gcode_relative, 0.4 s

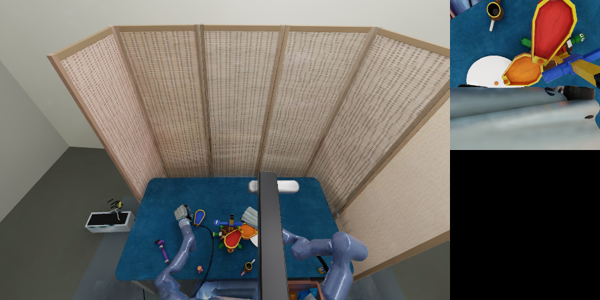R 402 -36 272, 4 5 -100, 40 92 7, 13, tips -31 89 126, -30 125 129, -28 83 92, -42 84 79, -72 97 93. L 540 334 72, 41 -56 -72, 81 59 0, 22, tips 16 85 122, 14 128 125, 15 85 84, 29 85 71, 58 99 87. Camera -56 73 1302, 70 4 -72, 5 -100 0

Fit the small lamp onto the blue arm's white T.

T1 G91 G1 X0.0 Y0.0 Z0.0 A0.0 B0.0 C0.0 S17.8
T2 G91 G1 X10.7 Y-7.8 Z-11.2 A-1.9 B0.7 C1.1 S26.9
